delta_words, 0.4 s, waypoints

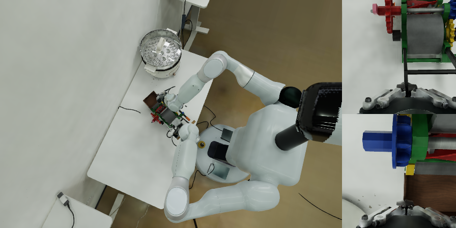R -111 1269 448, -45 77 45, -71 0 -70, 3. L 30 1197 167, -20 96 18, 72 2 70, 6. Camera 1336, 0 97 23, 100 0 0

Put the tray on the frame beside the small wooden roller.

R down 1 near 1 tipaway 0 close 3 L right 0 close 6
